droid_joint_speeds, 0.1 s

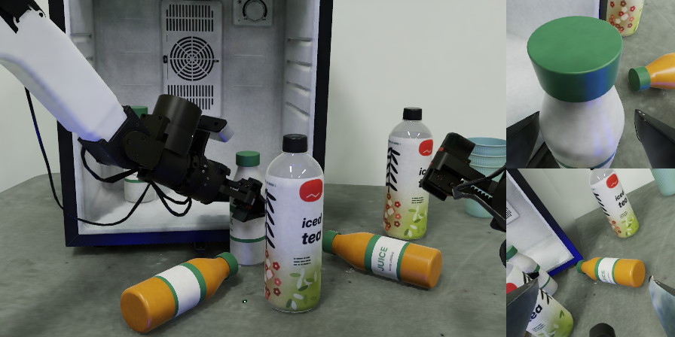R joints 5 7 12 -16 -10 29, 231 -248 178, 94 27 -22, 12 -85 -51, 88. L joints -30 108 59 19 11 8, 432 20 92, 63 -59 -51, -68 -73 0, 77. Camera -339 -108 346, 96 15 -25, 16 -99 0

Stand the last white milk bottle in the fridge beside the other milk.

[0.00, 0.00, 0.00, 0.00, 0.00, 0.00, 0.00, 0.00, -0.01, -0.01, 0.01, 0.00, 0.00, 0.11]
